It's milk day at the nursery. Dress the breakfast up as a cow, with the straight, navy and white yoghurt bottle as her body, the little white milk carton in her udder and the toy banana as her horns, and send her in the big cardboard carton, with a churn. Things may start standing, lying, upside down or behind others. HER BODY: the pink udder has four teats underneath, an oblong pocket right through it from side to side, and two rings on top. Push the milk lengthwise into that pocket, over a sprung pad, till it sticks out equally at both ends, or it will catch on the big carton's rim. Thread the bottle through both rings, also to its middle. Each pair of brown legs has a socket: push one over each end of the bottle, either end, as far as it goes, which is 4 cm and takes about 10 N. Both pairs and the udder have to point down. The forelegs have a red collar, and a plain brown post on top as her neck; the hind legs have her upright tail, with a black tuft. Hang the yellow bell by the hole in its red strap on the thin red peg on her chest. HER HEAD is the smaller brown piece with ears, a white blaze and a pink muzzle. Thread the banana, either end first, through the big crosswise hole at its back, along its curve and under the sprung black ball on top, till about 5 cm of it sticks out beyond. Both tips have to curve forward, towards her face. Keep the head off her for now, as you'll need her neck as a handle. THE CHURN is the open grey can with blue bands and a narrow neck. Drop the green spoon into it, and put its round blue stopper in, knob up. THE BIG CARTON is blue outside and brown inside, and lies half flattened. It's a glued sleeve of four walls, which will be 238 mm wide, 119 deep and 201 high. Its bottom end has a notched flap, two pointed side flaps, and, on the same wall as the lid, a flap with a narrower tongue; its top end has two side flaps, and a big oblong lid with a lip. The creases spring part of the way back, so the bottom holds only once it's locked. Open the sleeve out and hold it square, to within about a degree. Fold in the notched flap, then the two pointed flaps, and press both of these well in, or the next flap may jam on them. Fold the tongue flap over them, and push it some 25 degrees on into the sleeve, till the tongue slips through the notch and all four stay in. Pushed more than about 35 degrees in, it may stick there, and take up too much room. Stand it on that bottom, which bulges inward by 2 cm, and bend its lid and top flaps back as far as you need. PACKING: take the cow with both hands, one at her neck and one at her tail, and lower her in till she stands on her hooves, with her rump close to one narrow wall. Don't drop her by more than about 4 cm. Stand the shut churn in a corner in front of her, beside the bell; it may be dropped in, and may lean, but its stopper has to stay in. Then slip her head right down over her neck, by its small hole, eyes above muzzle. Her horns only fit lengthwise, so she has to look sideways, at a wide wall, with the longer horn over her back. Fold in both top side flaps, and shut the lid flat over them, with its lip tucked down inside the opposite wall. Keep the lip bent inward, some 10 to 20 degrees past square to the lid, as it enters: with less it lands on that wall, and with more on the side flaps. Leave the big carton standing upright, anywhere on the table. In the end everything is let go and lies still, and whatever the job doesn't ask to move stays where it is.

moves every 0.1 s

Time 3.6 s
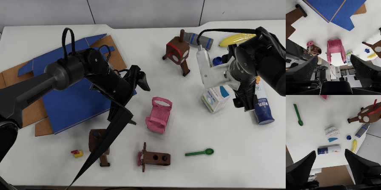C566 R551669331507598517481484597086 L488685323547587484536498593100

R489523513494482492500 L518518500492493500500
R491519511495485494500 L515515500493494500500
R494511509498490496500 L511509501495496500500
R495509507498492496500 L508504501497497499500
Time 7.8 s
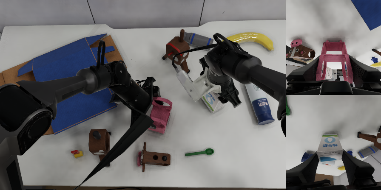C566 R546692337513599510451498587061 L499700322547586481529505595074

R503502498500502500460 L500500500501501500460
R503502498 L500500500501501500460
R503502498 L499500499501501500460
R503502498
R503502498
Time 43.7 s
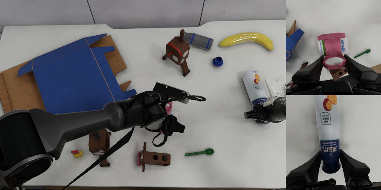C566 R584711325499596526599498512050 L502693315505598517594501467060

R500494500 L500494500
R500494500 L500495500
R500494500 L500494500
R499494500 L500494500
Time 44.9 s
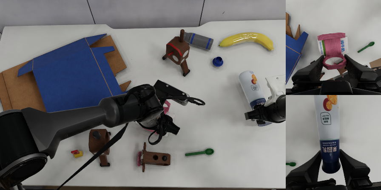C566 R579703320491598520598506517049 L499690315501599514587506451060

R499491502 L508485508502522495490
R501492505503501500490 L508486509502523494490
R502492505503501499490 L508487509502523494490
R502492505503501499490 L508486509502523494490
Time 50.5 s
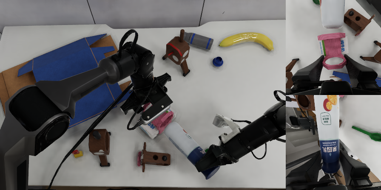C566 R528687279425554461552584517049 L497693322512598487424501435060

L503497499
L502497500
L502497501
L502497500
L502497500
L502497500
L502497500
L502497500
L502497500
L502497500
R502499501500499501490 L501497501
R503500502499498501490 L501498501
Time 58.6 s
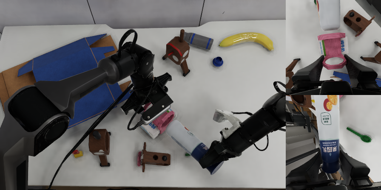C566 R531688282432559458555580524049 L497693322514598488424502435060

R498493496497499503490
R498493496497499503490
R498493495497498503490
R498493495497498503490
R498493496497499503490
R498493496497499503490
R497493496497499503490
R497493496497499503490
R498493496497499503490
R498493496497499503490
R496493497498499502490
R496492497498498502490
R497493497498499502490
R497493498498499503490
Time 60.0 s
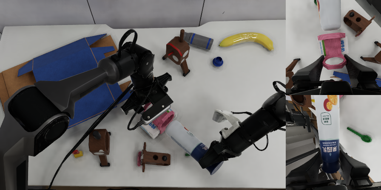C566 R531688282432560458555580525049 L497693322514598488424502435060

R498494498498499503490
R498494498498499503490
R498494498498499503490
R497494497498499503490
R497494497498499503490
R498494497498499503490
R498494497498499503490
R498494497498499503490
R497494497498498503490
R497494497498498503490
R497494497498499503490
R498494496497499503490
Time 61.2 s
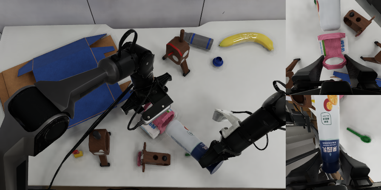C566 R531688282432560458555580525049 L497693322514598488424502435060

R498494496497499503490
R498494496497499503490
R497494496497499503490
R497494496497499503490
R498494496497499503490
R498494496497499503490
R497494496497499503490
R497494496497498503490
R497494496497498503490
R498494496497499503490
R498494495497499503490
R498494495497499503490
R497494495497499503490
R497494495497499503490
R498494495497499503490
R498493495497498503490
R498493494497498503490
R498493494497498503490
R498493495497499503490
R498493495497499503490
R498493494497498503490
R498493494497498503490
R498493495497498503490
R498493495497499503490
R498493495497499503490
R498493495497499503490
R498493494497498503490
R498493494497498503490
R498493495497499503490
R498493495497499503490
R499491495497497503490
R498493494498498502490
R498493495498498502490
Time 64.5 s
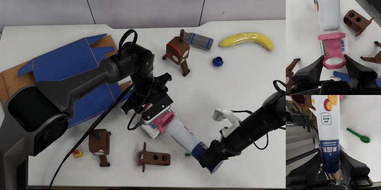C566 R531688282432561458555579526049 L497693322514598488424502435060

R498493495497499502490
R498493495497499502490
R498493495497499503490
R498493495497498503490
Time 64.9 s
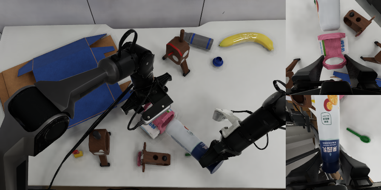C566 R531688282432561458555579526049 L497693322514598488424502435060

R498493495498498503490
R498493495497498503490
R498493495497499503490
R498493495498498503490
R498493495498498503490
R498493495497498503490
R498493495497498503490
R498493495498499503490
R497491497497498503490
R495492497498498502490
R495492497498498502490
R496492497498498502490
R497493497498499503490
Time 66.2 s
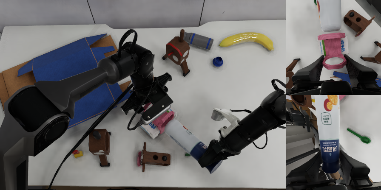C566 R531688282433561458555579527049 L497693322514598488424502435060

R498493497498499503490
R498493497498499503490
R497493496498499503490
R497493496498499503490
R497493496498499503490
R498493497498499503490
R498493497498499503490
R498493496498499503490
R497493496498499503490
R497493496498499503490
R500492495496498503490
R499494495497499503490
R499494495497499503490
R499494495497499503490
R499494495497499503490
R498494495497499502490
R498493495497499502490
R498494494497499502490
R499494495497499502490
R499494495497499503490
R498494495497499503490
R498494494497499503490
R498494494497499502490
R498494494497499502490
R498494495497499502490
R499494495498499501490
R500495495500498499490
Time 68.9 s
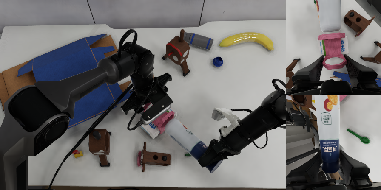C566 R531687283433562459555579528049 L497693322514598488424502435060

R501496495502498497490
R501497494503497496490
R502499495503498495490
R503502497504498494490
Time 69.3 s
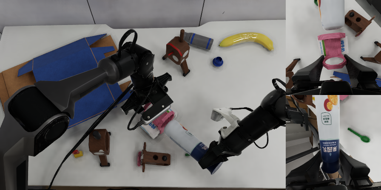C566 R531686282436565458556576532049 L497693322514598488424502435060

R503504499505499493490
R504505501506499493490
R503507503506501494490
R503508506505502495490
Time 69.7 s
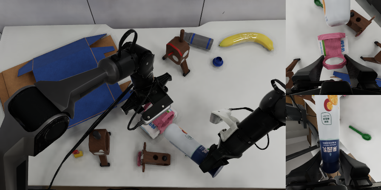C566 R531685279440567457557574536049 L497693322514598488424502435060

R503509508505503495490
R503510509505503495490
R503510509505503496490
R503510509505503496490
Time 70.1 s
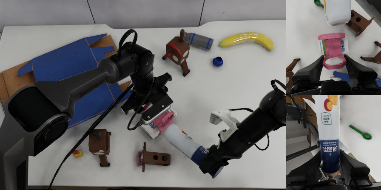C566 R531684279440568457558574535049 L497693322514598488424502435060

R503510510505503496490
R503510510505503496490
R503510510505503496490
R503510510505503496490
R503510510505503496490
R503510510505503496490
R503510510505503496490
R503510510505503496490
R503510511505503496490
R503509511505502496490
R502508510505502497490
R502507509505502497490
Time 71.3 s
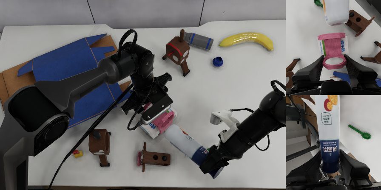C566 R532685279441568458559573535049 L497693322514598488424502435060

R501507509505502497490
R501506509504502498490
R501506508504502498490
R501506508504502498490
R502507510505502497490
R502509511506502497490
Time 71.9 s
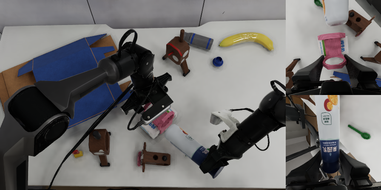C566 R532685279441569458559572535049 L497693322514598488424502435060

R502510513507503496490
R503511514507503496490
R503511514507503496490
R503511514507503496490
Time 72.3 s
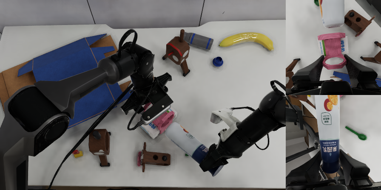C566 R532687281442571460561570537049 L497693322514598488424502435060

R503511514507503496490
R502511513507503496490
R502511513507502496490
R502511514507502496490
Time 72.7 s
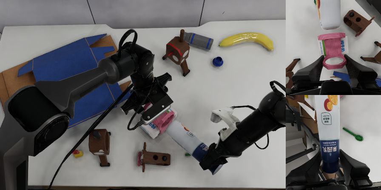C566 R533688282443574463563568538049 L497693322514598488424502435060

R502510513506502496490
R502508511505502497490
R502507510505502497490
R502507510504502497490
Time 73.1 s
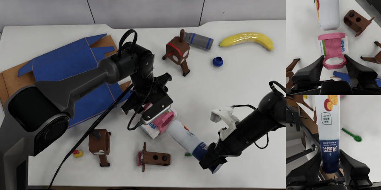C566 R533689283444575464563567539049 L497693322514598488424502435060

R502507510504502497490
R502507510504502498490
R502507510504502498490
R502507510504502498490
R501507509505502498490
R501506509505502498490
R502506510505502498490
R502506511504502498490
R501506511505502498490
R501504511505502498490
R500503511505501498490
R500502511505501498490
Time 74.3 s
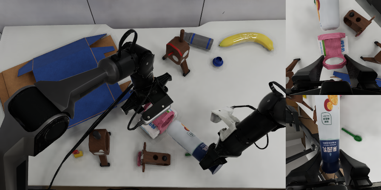C566 R533689282444575464564567539049 L497693322514598488424502435060

R499501512505501498490
R499501513505501499490
R498501514505501499490
R497501514505501499490
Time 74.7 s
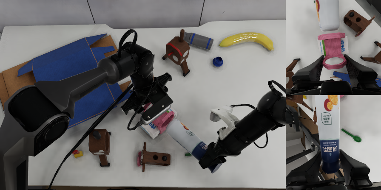C566 R533689283444575465564566539049 L497693322514598488424502435060

R497502514504501499490
R496502514504502499490
R496502514504502499490
R496502513503502499490
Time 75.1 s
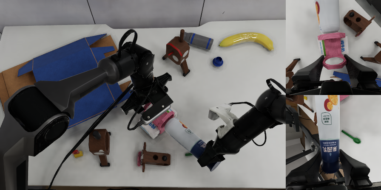C566 R532689284444575465564566541049 L497693322514598488424502435060

R495503514503502499490
R495502514503502499490
R496500513503502499490
R496499513504503499490
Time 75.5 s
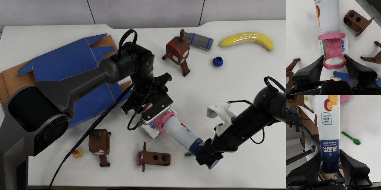C566 R531688285445576465564565541049 L497693322514598488424502435060

R497498512504503500490
R497499512504502500490
R496499513505502501490
R496501514506502501490
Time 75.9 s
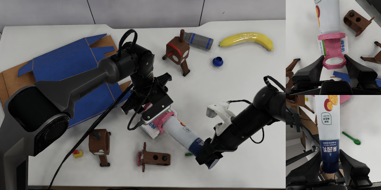C566 R531688286445575465564566540049 L497693322514598488424502435060

R496503514507502502490
R496504514507502502490
R496506514507503502490
R497508514507503502490
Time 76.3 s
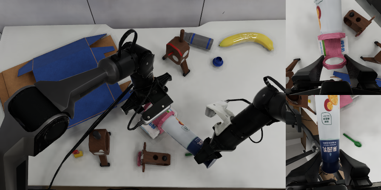C566 R529688286442574466561567542049 L497693322514598488424502435060

R497510514507503501490
R497509515508503501490
R497509515508503501490
R497509515507503502490
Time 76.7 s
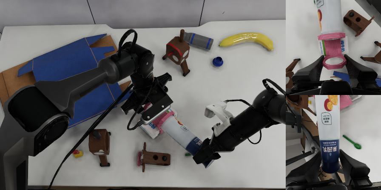C566 R529689287441574468560567544049 L497693322514598488424502435060

R497509515507503502490
R497508515507503502490
R498509514507503501490
R498509514507502501490
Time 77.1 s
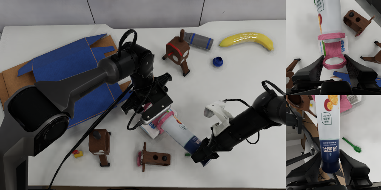C566 R527691288438573471558568546049 L497693322514598488424502435060

R498509514507502501490
R498508514506503501490
R498508513506503500490
R499508513506503500490
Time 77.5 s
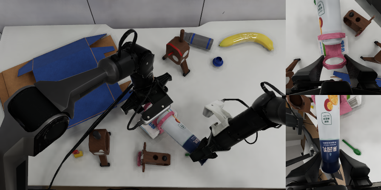C566 R526692289436572472556568547049 L497693322514598488424502435060

R499509513506502500490
R499509514506502500490
R499509513505503500490
R499509513505503499490
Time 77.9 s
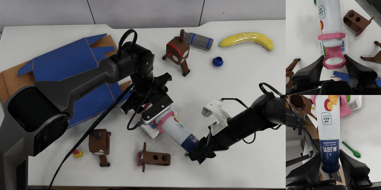C566 R525693290435571474555568549049 L497693322514598488424502435060

R499510513505503499490
R501509512505503498490
R502508511504502498490
R502507509504502498490
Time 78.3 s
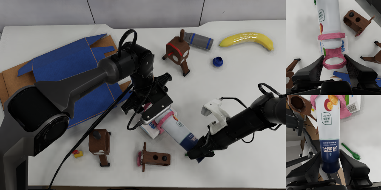C566 R525694291434570475554568549049 L497693322514598488424502435060

R502506509503502498490
R502506509503502497490
R502506509503503497490
R503506509503503497490
R503506509503503497490
R503506509503503497490
R503506509503502497490
R503506509503502497490
R502506509503503497490
R502506509503503497490
R499506513503503497490
R495506518503503497490
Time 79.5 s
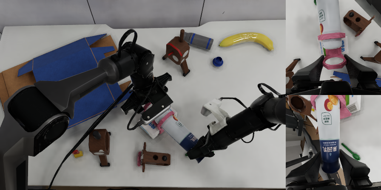C566 R524694291434570475554568550049 L497693322514598488424502435060

R491505522503503497490
R489505524503503497490
R489505525503503497490
R489505525504503498490
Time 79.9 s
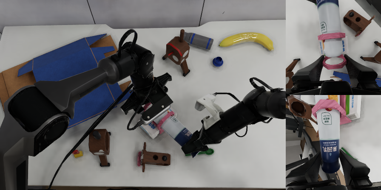C566 R521694295434571474554568550049 L497693322514598487424502435060

R488505525504504498490
R488505525503504498490
R488505526503504497490
R488504526504504497490
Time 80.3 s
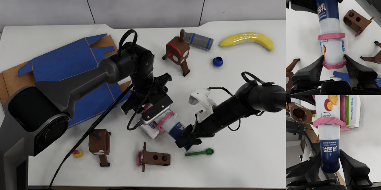C566 R517694299434570475553568550049 L497693322514598488424502435060

R488504525503504497490
R488504525504504498490
R489505525504504498490
R490505523504503498490
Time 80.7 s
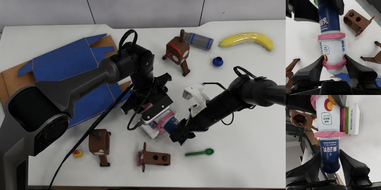C566 R513694303434571475553568550049 L497693322514598488424502435060

R491504522503504498490
R494504519503504497490
R495504518503504497490
R495504518504504498490
